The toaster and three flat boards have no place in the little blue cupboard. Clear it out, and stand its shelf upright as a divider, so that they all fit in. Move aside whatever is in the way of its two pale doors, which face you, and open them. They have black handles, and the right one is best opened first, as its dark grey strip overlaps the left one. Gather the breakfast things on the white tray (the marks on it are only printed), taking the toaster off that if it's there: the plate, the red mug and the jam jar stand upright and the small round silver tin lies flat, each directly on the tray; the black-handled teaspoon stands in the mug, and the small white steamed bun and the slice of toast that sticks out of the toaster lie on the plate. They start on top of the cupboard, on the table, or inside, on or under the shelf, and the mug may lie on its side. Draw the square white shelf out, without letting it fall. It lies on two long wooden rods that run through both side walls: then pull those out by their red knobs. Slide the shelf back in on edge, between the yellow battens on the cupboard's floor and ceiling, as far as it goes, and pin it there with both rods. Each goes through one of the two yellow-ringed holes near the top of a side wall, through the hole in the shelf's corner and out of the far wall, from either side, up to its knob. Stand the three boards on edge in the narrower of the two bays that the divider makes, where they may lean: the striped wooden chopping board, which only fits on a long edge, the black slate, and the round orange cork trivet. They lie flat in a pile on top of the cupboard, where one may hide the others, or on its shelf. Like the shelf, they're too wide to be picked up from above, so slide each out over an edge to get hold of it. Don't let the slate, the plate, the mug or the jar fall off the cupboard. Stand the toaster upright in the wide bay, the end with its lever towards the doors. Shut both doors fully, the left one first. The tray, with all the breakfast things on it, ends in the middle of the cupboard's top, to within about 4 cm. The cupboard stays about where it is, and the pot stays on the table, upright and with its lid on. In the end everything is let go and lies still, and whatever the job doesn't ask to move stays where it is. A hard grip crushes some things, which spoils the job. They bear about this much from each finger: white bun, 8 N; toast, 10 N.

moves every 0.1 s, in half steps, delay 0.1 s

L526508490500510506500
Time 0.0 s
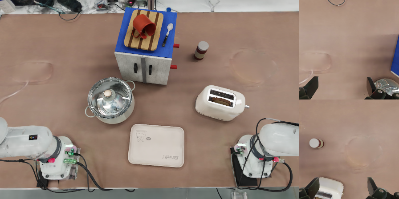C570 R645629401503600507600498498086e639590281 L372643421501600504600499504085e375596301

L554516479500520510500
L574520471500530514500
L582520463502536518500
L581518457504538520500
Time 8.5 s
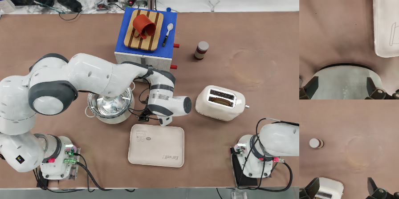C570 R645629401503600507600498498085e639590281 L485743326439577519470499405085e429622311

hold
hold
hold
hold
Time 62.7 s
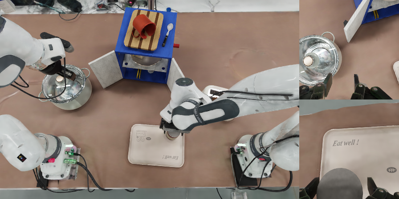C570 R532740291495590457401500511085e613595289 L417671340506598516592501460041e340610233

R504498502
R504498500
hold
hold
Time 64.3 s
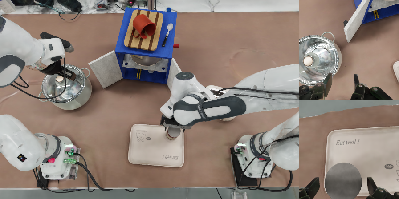C570 R533729296496591459401501511085e619593285 L417671340506598516592501460041e340610233

R465384592530520510500
R453394601536524510500
R445400603538524510500
R433408607540528510460
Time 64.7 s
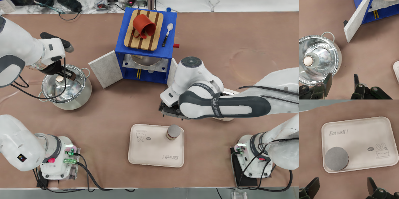C570 R528712311489597476403494522085e627590277 L417671340506598516592501460041e340610233

R425414609542530512460
R425430597538528510460
R429444583532524510465
R435456569526522508479
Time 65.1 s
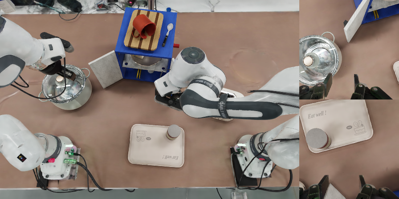C570 R519699327484599501407484534045e629590275 L417671340506598516592501460041e340610233

R431464567526522508491
R425468569526522508500
R425476563522520508500
R421480563520520508500
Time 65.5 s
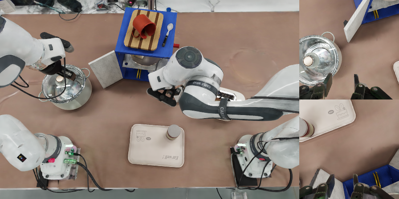C570 R513691337483597519413476542036e627591276 L417671340506598516592501460041e340610233

R417480567522520508500
R421482561518518508500
R423480563520520512500
R427474567524520516500
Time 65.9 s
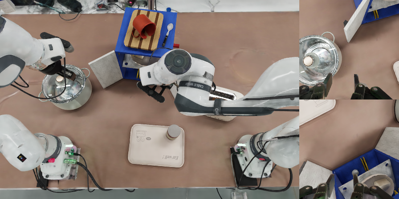C570 R505686347483592535419467548036e623591281 L417671340506598516592501460041e340610233

R441482553518516514500
R449478553520514522500
R455472555524512526500
R469464562528512534500
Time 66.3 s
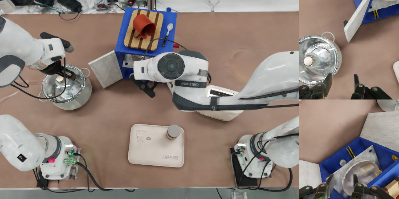C570 R500680357480584551428452551036e620592284 L417671340506598516592501460041e340610233

R481464560528510538500
R497466554528506540500
R515468548526504540500
R532466538526502542500
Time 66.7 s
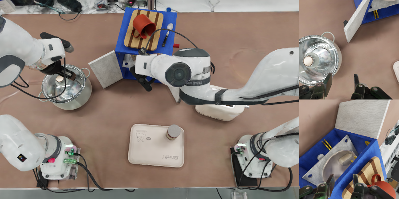C570 R497672368468568566443430544036e622592284 L417671340506598516592501460041e340610233

R542462530526500542500
R548462527523498544500
R550462523524498542500
R548464523522498542500
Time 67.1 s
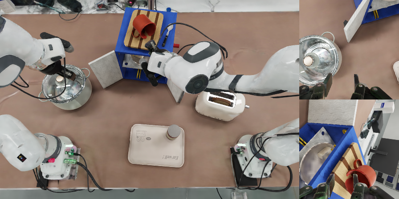C570 R503664376456545577463412530036e625591282 L417671340506598516592501460041e340610233

R546464521522498542500
R542466522520498540500
R542468528520500538500
R528486524514500526500
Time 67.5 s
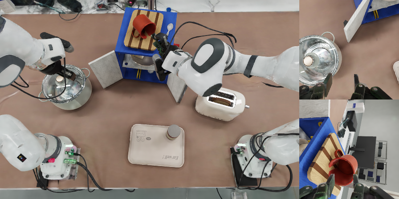C570 R508656383447522582485402516036e628590279 L417671340506598516592501460041e340610233

R512504516506500514500
R500518508
R496522502
R492528502494498498500
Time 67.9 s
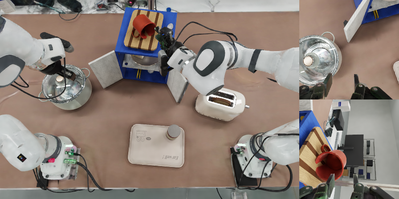C570 R510653386447513584492401511036e628590278 L417671340506598516592501460041e340610233

R488532506494498498500
R486534510494496498500
R482536514492496498500
R480536514492496498500
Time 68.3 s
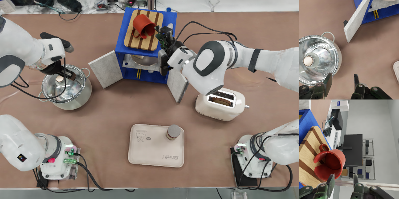C570 R510653387447513584493401510036e628590279 L417671340506598516592501460041e340610233

R480534512492498496500
R480532508492498496500
R484532504492498496500
R486530502492498496500
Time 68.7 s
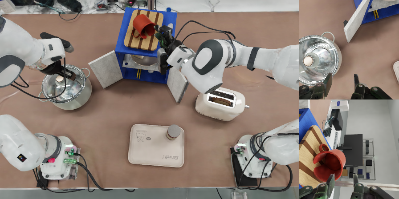C570 R509653388447513584493401511036e627591280 L417671340506598516592501460041e340610233

R488530500494498496500
R488530500494498496500
R488528500494498496500
R490522500494498496500
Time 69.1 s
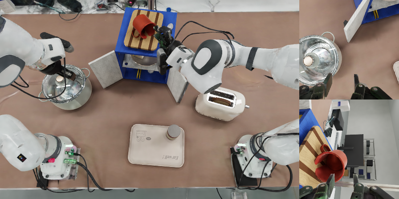C570 R508656388446514583493401512036e627591281 L417671340506598516592501460041e340610233

R492512500
R496504500
hold
R504496498
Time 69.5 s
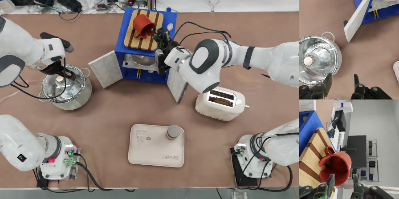C570 R507657389446516582491401514036e626591283 L417671340506598516592501460041e340610233

R504498496
R506498498
R506498498
R506498498
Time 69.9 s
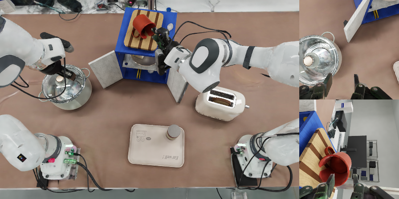C570 R507657389446517582491401514036e626591283 L417671340506598516592501460041e340610233

R506498498
R504496498
R504496498
R504496498
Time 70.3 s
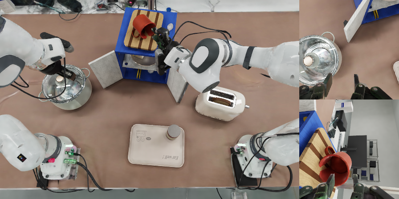C570 R507658389446517583491401514036e626591283 L417671340506598516592501460041e340610233

R504496498
R504498498
R504498498
R504500498
R504502498
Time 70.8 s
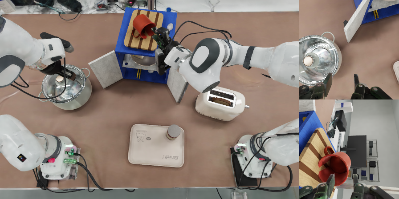C570 R507657389446517583491401514036e626591283 L417671340506598516592501460041e340610233

R504502498
R504504498
R494506516
R482508532
R471510550
R457514564
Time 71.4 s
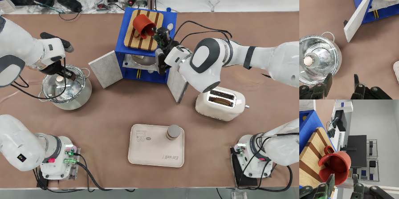C570 R507657390446517583491401514036e625591284 L417671340506598516592501460041e340610233

R457516558
R451520559
R451520555
R453516553
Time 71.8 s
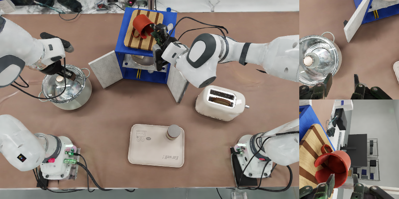C570 R504658395447517583491402515036e623592289 L417671340506598516592501460041e340610233

R459512546
R464510542
R466508538
R468508538
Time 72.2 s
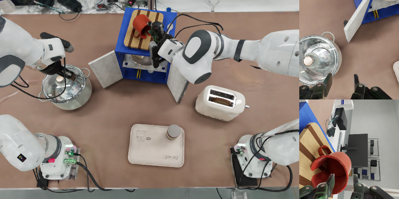C570 R502659399447518583491402515036e621594293 L417671340506598516592501460041e340610233

R468508538
R468510538
R468512538
R470512534
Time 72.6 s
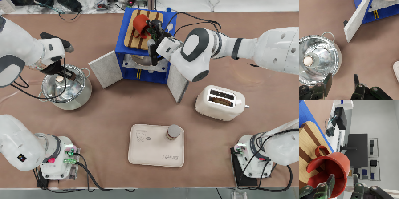C570 R500659401447517583491402515036e619595295 L417671340506598516592501460041e340610233

R472512530
R476510526
R478508522
R480508520
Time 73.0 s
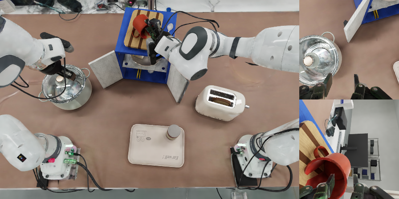C570 R499660402447518583491402515036e618595297 L417671340506598516592501460041e340610233

R480508520
R482508518
R484506514
R490504508
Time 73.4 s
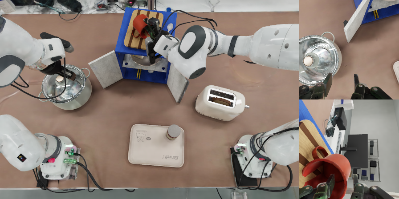C570 R497661405447517583490401514036e617596299 L417671340506598516592501460041e340610233

R494500500
R500496496
R502494494
R502494492
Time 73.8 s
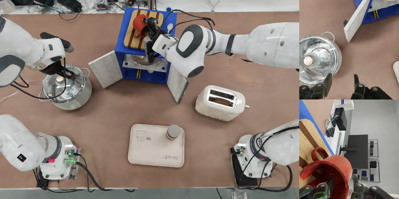C570 R496661406446517583490401514036e616597300 L417671340506598516592501460041e340610233

R504494494
R504496494
R506496496
R508496496
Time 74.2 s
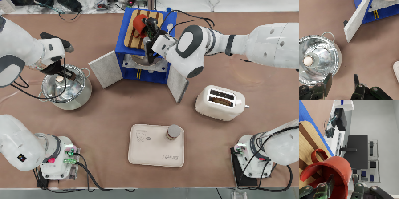C570 R496661405446517582491401514036e616597300 L417671340506598516592501460041e340610233

R508496498
R506498496
R506500496
R504502494
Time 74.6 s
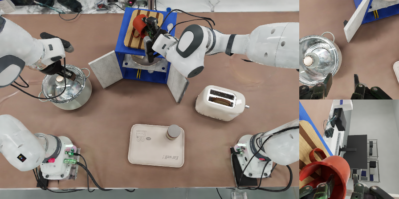C570 R496660406446516583491401514036e617597300 L417671340506598516592501460041e340610233

R504504496
R504504496
R504502498
hold
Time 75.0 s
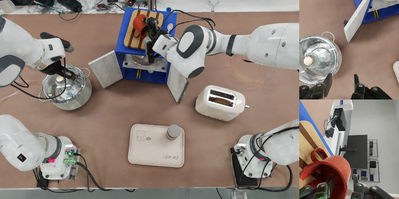C570 R496661405446517583491401514036e617597300 L417671340506598516592501460041e340610233

hold
hold
R498500502500500500465
R498500502500500500465
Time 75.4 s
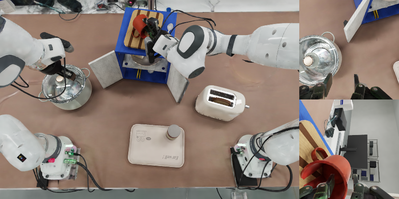C570 R497660405446517583491401514036e617597299 L417671340506598516592501460041e340610233

R498500502500500500465
R498500500500500500479
R498500502500500500493
R498510500
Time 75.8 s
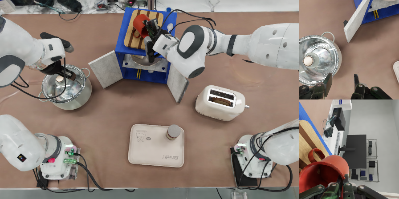C570 R497659405446516583492401513004e617596299 L417671340506598516592501460041e340610233

R498510500
R498510500
R498510500
R498508500
R498508500
R498508500
R498508500
R498508500
R498484500
R498458500
R498434500
R500410500
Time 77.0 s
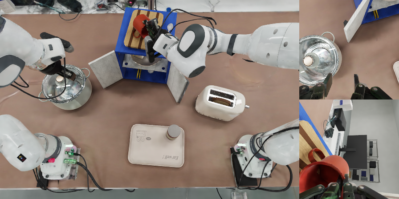C570 R496659405446518582491402516004e617596299 L417671340506598516592501460041e340610233

R500412502
R502420506508502502497
R504438506508504502497
R506452508508504502497
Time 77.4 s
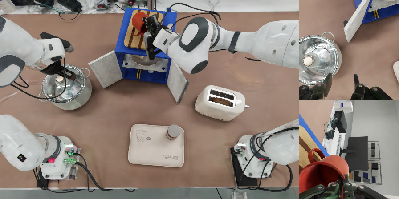C570 R496654404445519581490402516004e618596298 L417671340506598516592501460041e340610233

R506456510506504502497
R506456510506504502497
R506458508506504502497
R504468506506502500497
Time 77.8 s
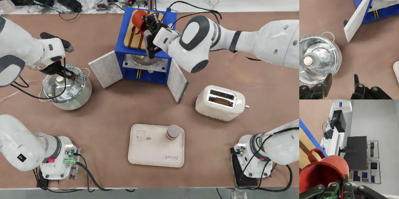C570 R496650405445518582491402515004e619595297 L417671340506598516592501460041e340610233

R502482502
R500494500
R500504500
R498506500
